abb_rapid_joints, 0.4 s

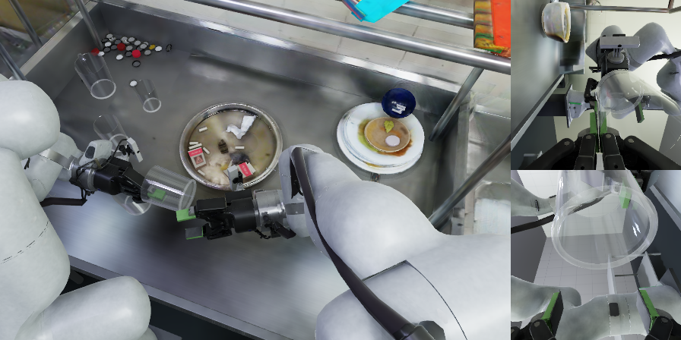R joints 61 24 -21 -127 104 91 -57, 264 254 235, -48 88 -3, 0 -4 -100, 88. L joints 41 28 5 -129 -47 71 72, 334 353 190, -1 -100 1, 6 1 100, 4. Camera 1 -10 974, 51 18 -84, 33 -94 0
T_ROB_R: MoveAbsJ [60.6,24.3,-21.0,-126.7,103.8,90.6,-57.1], vmax, fine, tool0;
T_ROB_R: g_MoveTo 87.6;
T_ROB_L: MoveAbsJ [40.8,27.5,4.7,-128.9,-47.0,71.3,72.1], vmax, fine, tool0;
T_ROB_L: g_MoveTo 4.1;

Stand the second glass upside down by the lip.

T_ROB_R: MoveAbsJ [57.1,24.9,-17.6,-125.6,104.4,90.2,-57.6], vmax, fine, tool0;
T_ROB_L: MoveAbsJ [41.6,27.4,4.6,-128.7,-47.5,68.5,74.4], vmax, fine, tool0;
T_ROB_L: g_MoveTo 0.0;
